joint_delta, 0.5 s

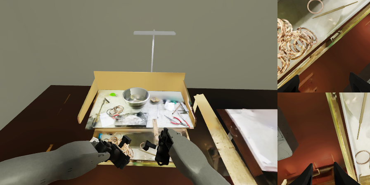R joints -22 -16 35 91 69 -54 99, 549 -52 56, 4 9 -100, 94 -34 0, 31. L joints 59 53 -92 -99 75 36 -10, 568 149 52, 36 -34 -87, -68 -74 1, 74. Torso joints -297. Base. Camera 152 61 760, 83 1 -56, 1 -100 0

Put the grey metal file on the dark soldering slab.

R500500500500500500500499 L500500500500500500500499 B525500500
